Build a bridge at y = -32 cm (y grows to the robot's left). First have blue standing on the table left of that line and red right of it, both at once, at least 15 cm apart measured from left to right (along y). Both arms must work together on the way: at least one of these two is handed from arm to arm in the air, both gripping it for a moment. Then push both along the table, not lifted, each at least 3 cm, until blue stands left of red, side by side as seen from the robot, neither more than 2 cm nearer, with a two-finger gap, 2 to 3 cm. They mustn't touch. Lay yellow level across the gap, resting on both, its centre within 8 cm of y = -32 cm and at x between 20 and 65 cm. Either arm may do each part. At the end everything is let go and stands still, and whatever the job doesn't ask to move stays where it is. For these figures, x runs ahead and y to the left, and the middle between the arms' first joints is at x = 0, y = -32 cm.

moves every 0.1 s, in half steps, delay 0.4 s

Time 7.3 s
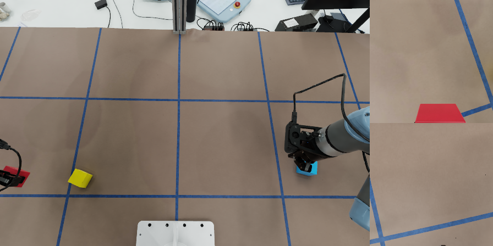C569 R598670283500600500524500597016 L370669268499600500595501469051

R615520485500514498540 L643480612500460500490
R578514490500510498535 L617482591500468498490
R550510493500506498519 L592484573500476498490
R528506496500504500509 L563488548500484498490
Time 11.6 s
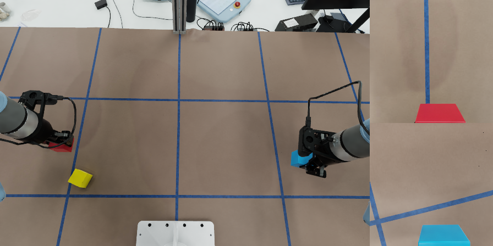C569 R601671282501600500525500597051 L403665294499600500600501499051

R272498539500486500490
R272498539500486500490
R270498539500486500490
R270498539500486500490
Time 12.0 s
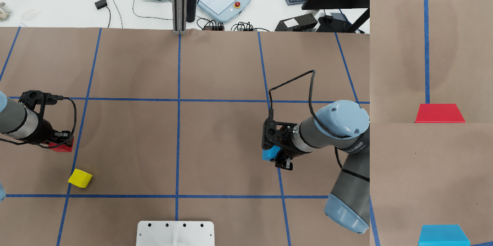C569 R570669288501600500519500598051 L403665294499600500600501499051

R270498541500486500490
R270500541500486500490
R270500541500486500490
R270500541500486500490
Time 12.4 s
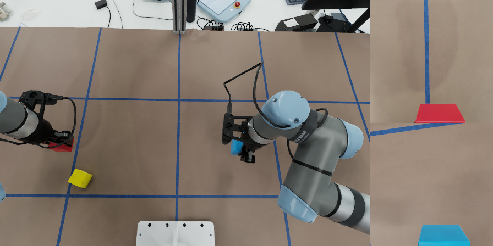C569 R547669293501600500514500599051 L403665294499600500600501499051

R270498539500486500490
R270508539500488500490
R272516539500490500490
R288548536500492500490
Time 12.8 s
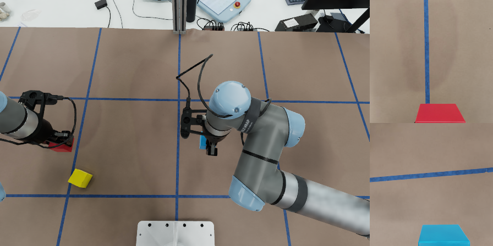C569 R519670298500600500508500600051 L403665294499600500600501499051

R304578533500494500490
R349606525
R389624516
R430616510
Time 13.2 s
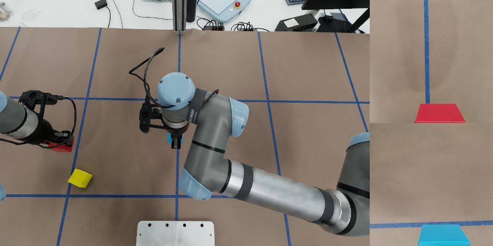C569 R492671303501600500503500600051 L403665294499600500600501499051

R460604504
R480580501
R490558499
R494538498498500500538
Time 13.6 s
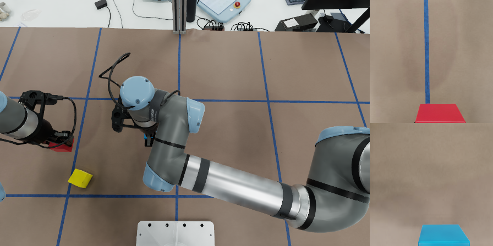C569 R474684306501600500502500600051 L403665294499600500600501499051

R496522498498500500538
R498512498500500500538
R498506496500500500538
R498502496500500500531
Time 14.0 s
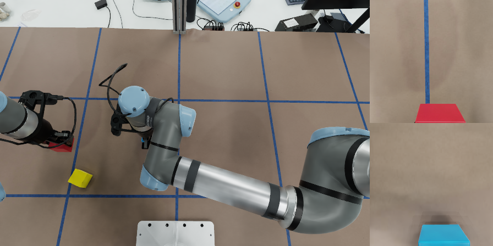C569 R472693307501600500502500600051 L403665294499600500600501499051

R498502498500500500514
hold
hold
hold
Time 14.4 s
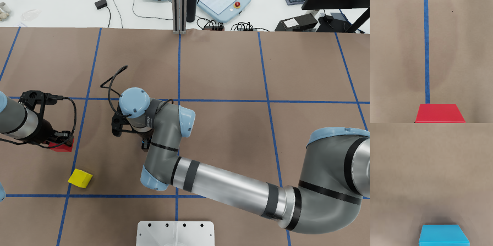C569 R472694307501600500502500600088 L403665294499600500600501499051

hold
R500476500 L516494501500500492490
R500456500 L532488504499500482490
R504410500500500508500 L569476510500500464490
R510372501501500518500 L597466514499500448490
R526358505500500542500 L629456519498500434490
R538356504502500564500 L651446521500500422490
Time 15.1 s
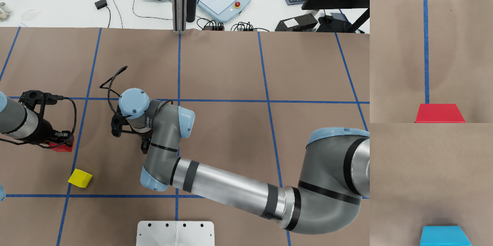C569 R472694306501600500502500600088 L404665293501600500600499499051

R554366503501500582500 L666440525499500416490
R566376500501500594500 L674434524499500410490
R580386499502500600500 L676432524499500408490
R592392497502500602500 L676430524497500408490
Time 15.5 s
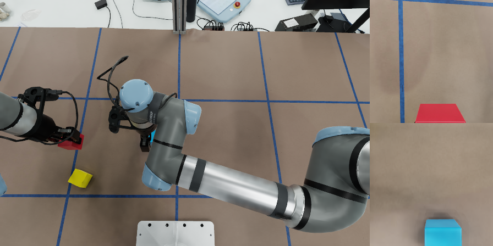C569 R472679306490599500502500600088 L417661295524597499597476499051

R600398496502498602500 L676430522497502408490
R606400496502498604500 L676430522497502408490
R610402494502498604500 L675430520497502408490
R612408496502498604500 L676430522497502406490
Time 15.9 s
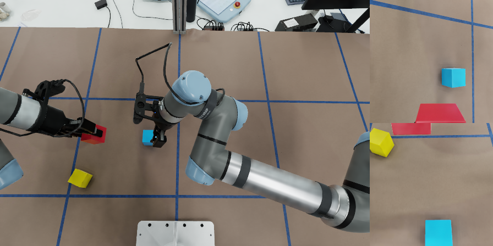C569 R480664307447585501502500600088 L441652300562579500579438499051

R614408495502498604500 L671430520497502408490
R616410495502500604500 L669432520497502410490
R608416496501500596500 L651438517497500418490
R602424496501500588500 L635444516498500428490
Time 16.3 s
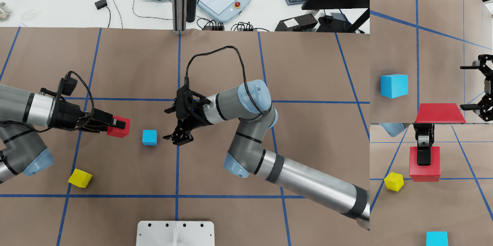C569 R490654306420560502502500600088 L460645302584554499554416499051

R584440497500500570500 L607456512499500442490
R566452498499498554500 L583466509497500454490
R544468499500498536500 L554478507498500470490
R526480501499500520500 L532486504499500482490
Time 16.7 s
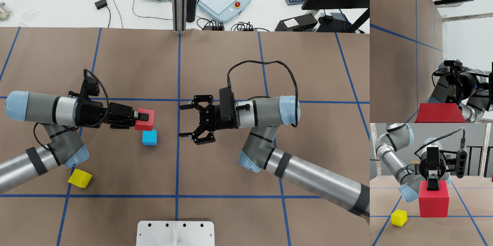C569 R501644306403524502502499600088 L480637305598520499520402500051

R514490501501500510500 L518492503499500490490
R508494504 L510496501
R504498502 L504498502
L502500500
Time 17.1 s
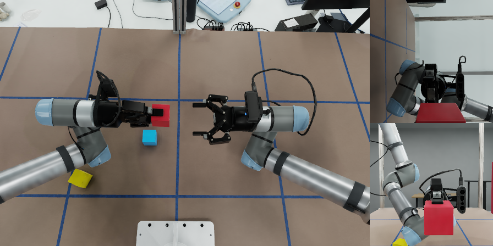C569 R508639305400503501501500600088 L490633306600502498502400500051

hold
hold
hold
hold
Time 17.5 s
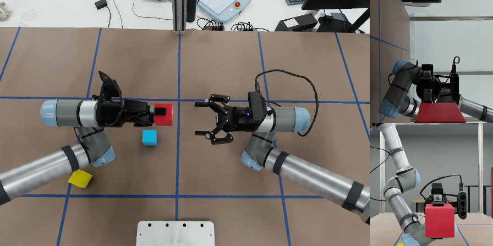C569 R509638305400501501501500600088 L491633306600500498500400500051

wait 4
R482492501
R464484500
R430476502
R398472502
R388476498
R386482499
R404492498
